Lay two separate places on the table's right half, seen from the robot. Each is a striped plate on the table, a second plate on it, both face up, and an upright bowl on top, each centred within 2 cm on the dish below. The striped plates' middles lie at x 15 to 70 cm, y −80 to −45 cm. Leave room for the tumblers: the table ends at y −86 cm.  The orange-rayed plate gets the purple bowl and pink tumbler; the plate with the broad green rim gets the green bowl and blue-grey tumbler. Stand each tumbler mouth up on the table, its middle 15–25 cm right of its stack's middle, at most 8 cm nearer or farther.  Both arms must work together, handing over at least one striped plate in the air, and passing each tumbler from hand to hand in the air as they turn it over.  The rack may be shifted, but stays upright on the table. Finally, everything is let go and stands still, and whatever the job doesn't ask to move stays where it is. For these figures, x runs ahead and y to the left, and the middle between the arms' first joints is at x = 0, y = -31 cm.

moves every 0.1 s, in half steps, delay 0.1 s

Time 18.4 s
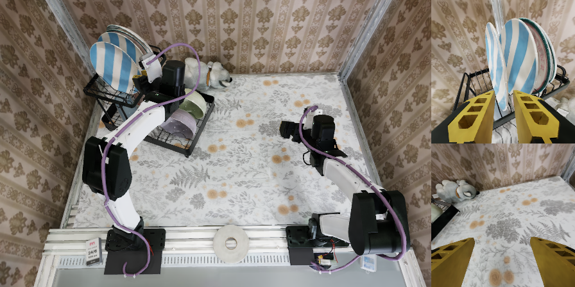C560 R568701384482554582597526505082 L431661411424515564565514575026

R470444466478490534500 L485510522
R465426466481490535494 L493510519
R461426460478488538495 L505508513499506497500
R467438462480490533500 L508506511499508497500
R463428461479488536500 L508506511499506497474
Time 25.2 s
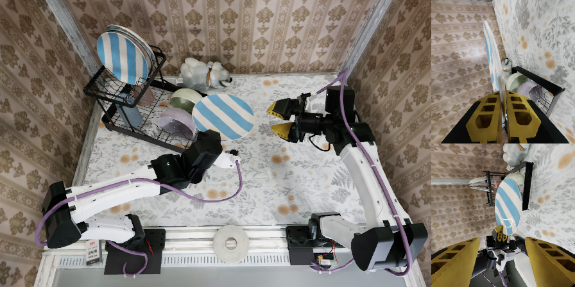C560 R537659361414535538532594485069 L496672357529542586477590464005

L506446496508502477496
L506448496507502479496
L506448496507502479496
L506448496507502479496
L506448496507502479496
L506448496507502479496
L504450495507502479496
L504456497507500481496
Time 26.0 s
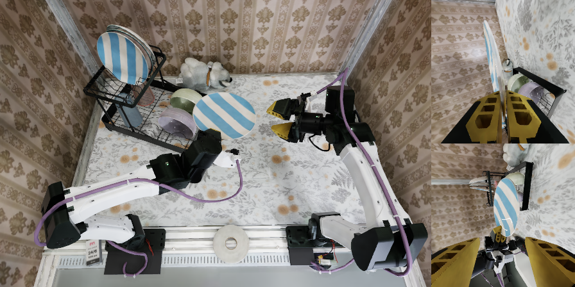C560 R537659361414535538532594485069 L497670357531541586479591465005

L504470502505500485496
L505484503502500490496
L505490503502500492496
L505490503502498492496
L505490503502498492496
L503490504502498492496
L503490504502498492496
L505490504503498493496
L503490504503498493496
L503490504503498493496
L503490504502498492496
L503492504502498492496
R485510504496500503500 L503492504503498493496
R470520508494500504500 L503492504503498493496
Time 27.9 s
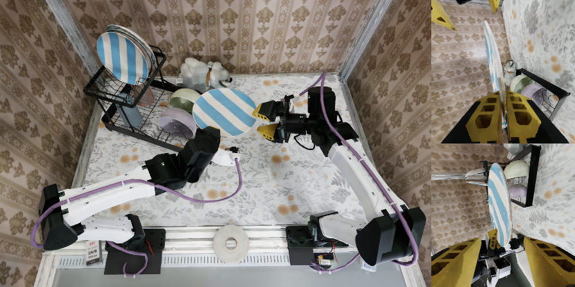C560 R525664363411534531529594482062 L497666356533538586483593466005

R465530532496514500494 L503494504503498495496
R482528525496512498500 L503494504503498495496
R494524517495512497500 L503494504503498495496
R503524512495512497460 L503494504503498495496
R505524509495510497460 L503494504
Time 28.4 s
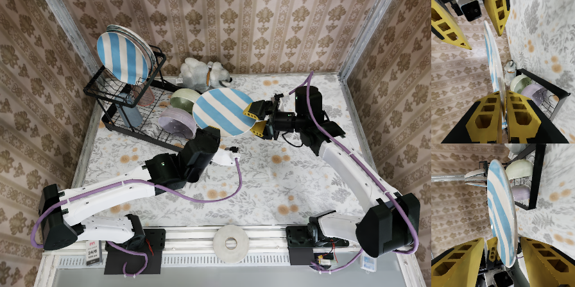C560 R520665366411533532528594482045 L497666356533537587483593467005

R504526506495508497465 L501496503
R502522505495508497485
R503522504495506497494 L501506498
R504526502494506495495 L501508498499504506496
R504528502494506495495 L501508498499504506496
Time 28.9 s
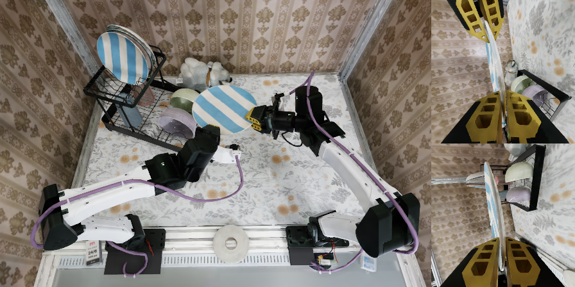C560 R520665367412532534527595482006 L497664357533535588489594467005

R504528502494506495495 L501508498499504506496
R504526502494506495495 L501508498499504506496
R504520502494506495495 L501514498499504506496
R504512502494506495495 L501518498499504506496
R504504502494506495495 L501524498499504506496
R504496502494506495495 L501532498499504506496
R504498502494506495495 L501532498499504506536
R502502501493506497495 L499536497498504508536
R502506501493504497496 L499538497495502511524
R499492502 L495552496492502516500
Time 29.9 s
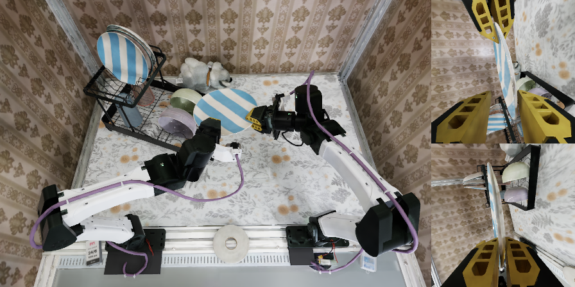C560 R520666367413535534529593477006 L498662357535530589492595470039

R499490502 L495550496493502515500
R499490502 L495550496493502515500
R499490502 L487542476491502514500
R499490502 L481534456491502514500
R499490502 L462526454495494506500
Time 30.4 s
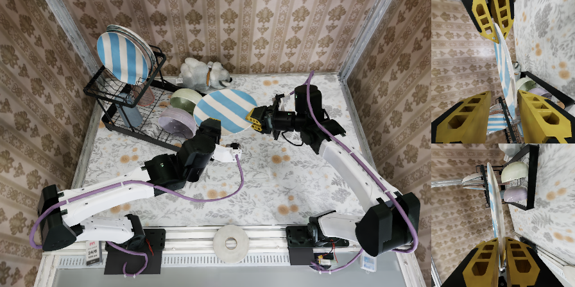C560 R520666367413535533529593477006 L498661356536530588492595471039

R500492504507502499495 L444524465496484498500
R515506516505506498495 L430534503497472492500
R527520528505508498495 L429544533498464486500
R541532541507508499495 L443562546496466489500
R553544551505510498495 L452568551493468490500
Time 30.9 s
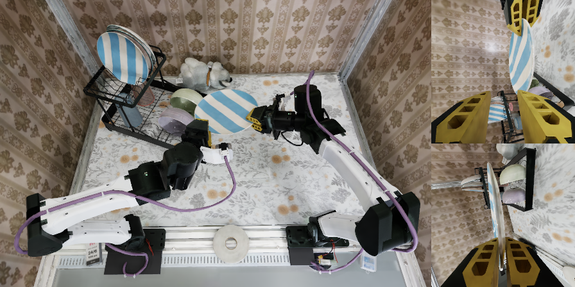C560 R522667368414538535530592475006 L490653353532519593511597477040

R553548551507510499495 L461562541493472490500
R551542548509506500495 L467560538493476490500
R547536546513504501495 L469564538494476493500
R547534551514504502495 L468570540492476494500
R532520535515500505495 L479572530490482502500
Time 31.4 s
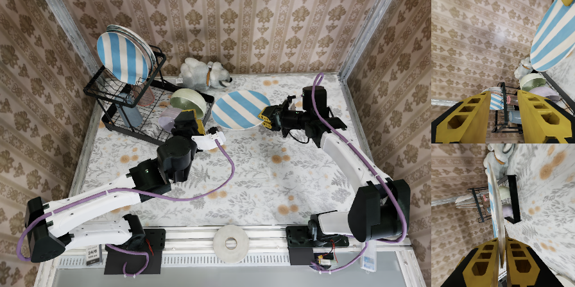C560 R535680379422545544533589467006 L482650362517508598534593486040

R530520534515498505495 L481576531488484501500
R534520536515498505495 L481580535488482501500
R545528545515502505495 L476584542487480499500
R535522534513500506495 L485586533485484504500
R533524533513500506495 L485584533486484502500
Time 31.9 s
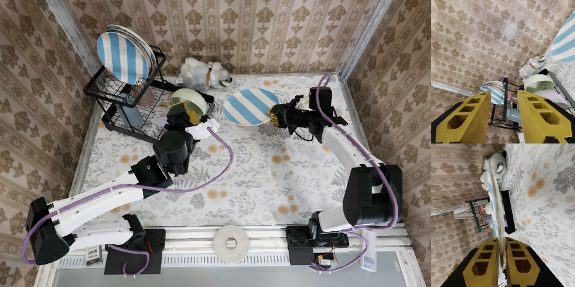C560 R544689388427547549533588465006 L477648367507502600548588495040

R534524536514498504495 L483582536487484500500
R543530544514502504495 L477584544487480499500
R535522534512500503495 L486586535485484504500
R534516536514500504495 L487586533484484501500
R536516541516500503495 L485584537485484500500
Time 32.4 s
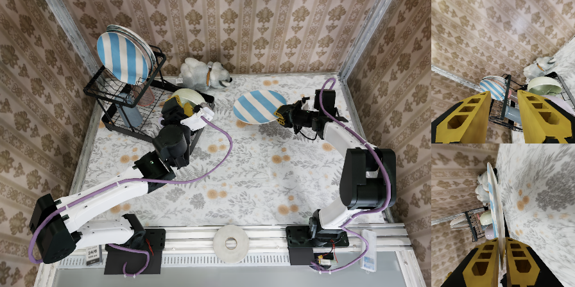C560 R551698394430549552533587462006 L472647372497498600559581503040

R546522552517504501495 L477582544486480496500
R538510542516502503495 L485582537485484500500
R538502546519502502495 L487578538486486498500
R543498555522504501495 L486574540486484496500
R553508567521506499495 L478574547486480491500
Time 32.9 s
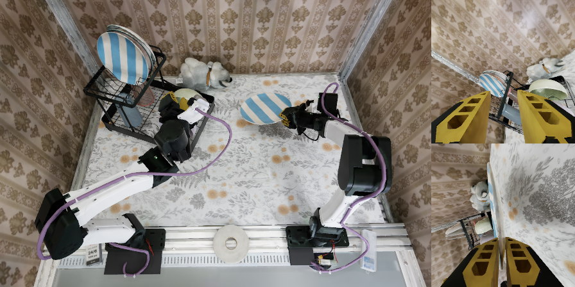C560 R558707399433551555532585459006 L468649377487496599566574511040

R544502553518504500495 L487570538486486498500
R544506552518504500495 L484564543488484492495
R545508554518504500495 L480560548490482489495
R545506554518504500495 L480564552490480489500
R545506550518506500495 L476568557490476484500
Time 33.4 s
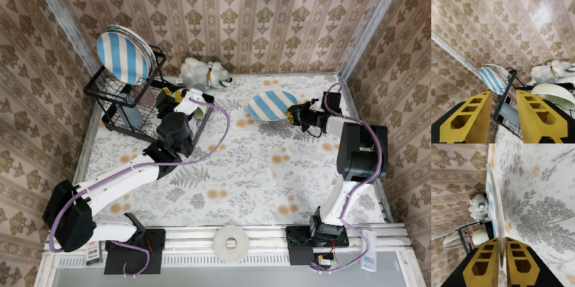C560 R566715408438552559532585458006 L463650384475496597574564522036

R540502543516504499495 L470570563490474480500
R525488536518502500495 L464570572492470474493
R516480527517500501495 L460574572491468472493
R511472518517498501495 L461576570491468472493
R508472515516498503495 L461580570489470471500
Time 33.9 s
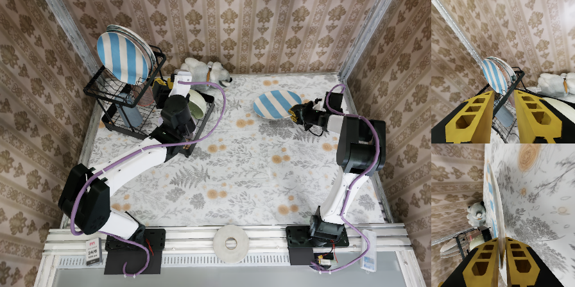C560 R571720412441553561532585457006 L455648396455496589582539543028

R508474515514496502495 L462590568485470475494
R508474515514498502495 L466598564479474479500
R508474515514498502495 L474604552475478488500
R508476512514498504495 L478606543470482493500
R508476512514498504495 L480606537468484498500
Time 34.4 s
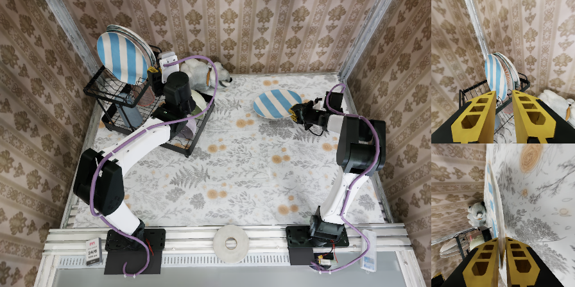C560 R571719413441553562532585458006 L448647406442500581581514558023

R508476512514498504495 L482604534467486500500
R508476512514498504495 L484604530467488504500
R508476512514498504495 L486606526465490508500
R506478511512496503495 L486604525465490508500
R501482507509496504495 L486602525464490507500
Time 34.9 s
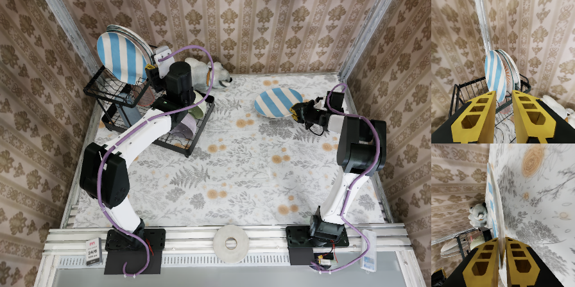C560 R573718414442551564532586461006 L446648410437504578578504563023

R495488502505496504495 L485598524465490508500
R491490500505496504495 L487600518464492512500
R492492498503496504495 L489602515462494515500
R492494498503496504495 L494602513461496517500
R492494498500496504495 L495596511461498517500
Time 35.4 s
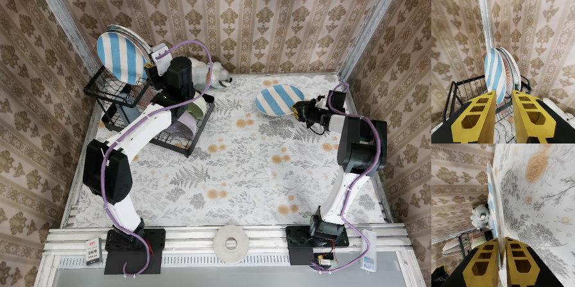C560 R573717415442549565532587462006 L445649412435506576576500565023

R492496498500496504495 L495594511461498517500
R493496497500496504495 L495594511461498517500
R493496497500496504495 L493594510463498518500
R492496498500496504495 L493596510463498518500
R492496498 L495596511463498518500
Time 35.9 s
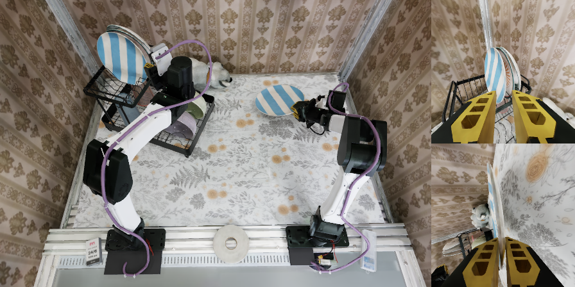C560 R573717415442549565532587463006 L445649412435506576576500565023

R493496497 L495596511463498518500
R492496498 L495596511463498518500
R492496498 L495596511463498518500
R493496497 L496596509463498518500
R493496497 L495588506464498516500
R493496497 L496572500469498514500
R492496498 L495556496474500512500
R492496498 L495550496474500512500
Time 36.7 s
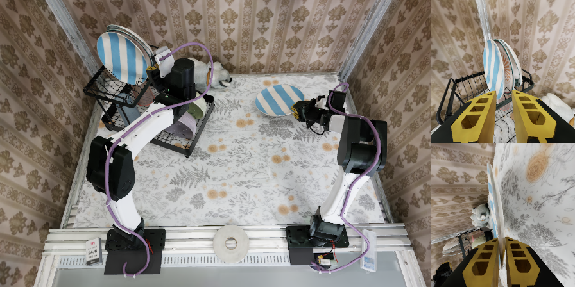C560 R573717415442549565532587463006 L445654414434509575576505565023

R494496499 L495550496474500512500
R494496499 L495550496474500512500
R494496499 L495550496477500511500
R494496499 L495548496477500511500
R495496497 L495546496478500510500
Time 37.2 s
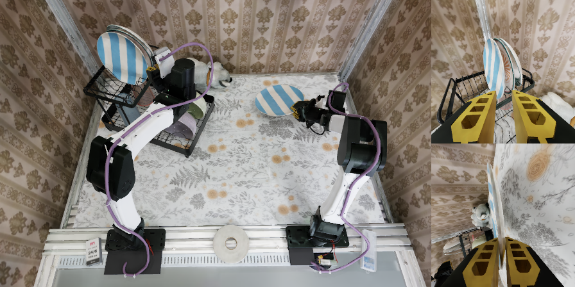C560 R573717415441549565532587463006 L445655414434509575575507565023

R496498498 L497546496478500510500
R496498498 L497544496480500510500
L496542498480500510500
L496542498480500510500
L496542498480500510500
L497540496480500510500
L497540496480500510500
L497540496480500510500
L497540496480500510500
L497540496482500509500
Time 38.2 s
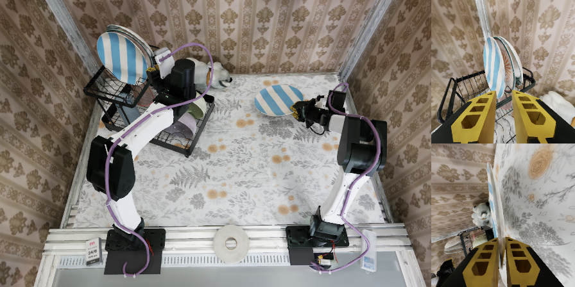C560 R573717414440548564531588463006 L444656414434511575575508565023

L497536496482500509500
L497532496486500507500
L497526496488500508500
L497524496489500506500
L497524496489500506500
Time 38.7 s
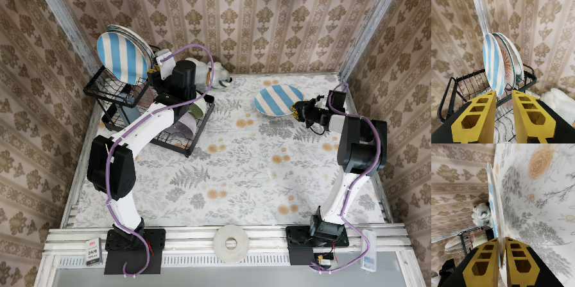C560 R573717414440548564531588463006 L444658414434512574575511565023

L497524496489500506500
L496524498489500506500
L498522499490500507500
L499522497491500505500
L499522497491500505500
L499520497491500505500
L499520497491500505500
R494516504505500503495 L490524507490494507500
R489532506508500506495 L482528514489488508500
R482552505508500511495 L470532526488480512500
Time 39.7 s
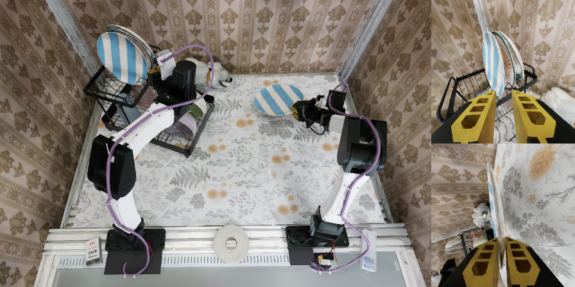C560 R573716416440545566530589466006 L444660415433512573574514566023

R480572500508502512495 L462522533490474511500
R483572494502502510495 L456508533494478508500
R485556495502502505495 L454502527495486506500
R489538495 L458498520496492505500
R493532497504500502495 L466496522496496505500
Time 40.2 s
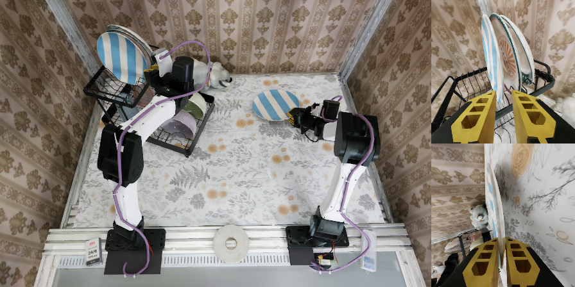C560 R571728416439542567525591466006 L435665422424512564565519573023

R494538493500500500495 L483494518
R495546487 L498492514
R496540485494502499495 L506490511500504500478
R496542480489504499495 L508490511500504500478
R498544477485504500514 L504482506504502500493
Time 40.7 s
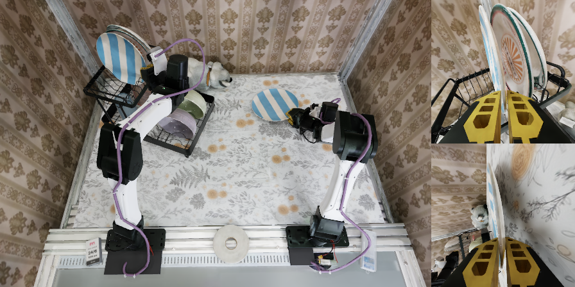C560 R571730417438539568525592470006 L433666423423512563564521574006

R498550475483506499512 L500472500504500502500
R498554475481506498510 L497448496511498505500
R500560471478508499500 L494426493516496508500
R511560461476508495500 L503406504522504519497
R522560448473508492500 L511392510529512529497
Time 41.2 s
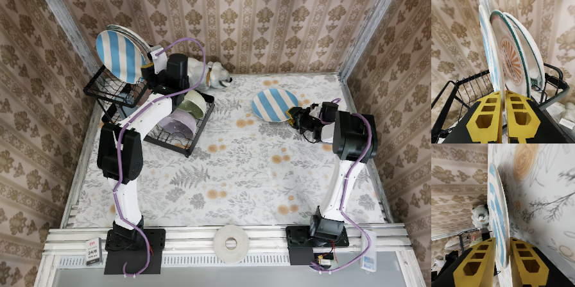C560 R571730417438538569525592471017 L433664424423510564564522574004

R534556436469508490500 L522386506530514534497
R540548428467508487500 L534376503532516535497
R542514429466510488506 L547376489535520534497
R534480436467508489506 L557382476532524535497
R518454442473506492508 L568404452529530527497
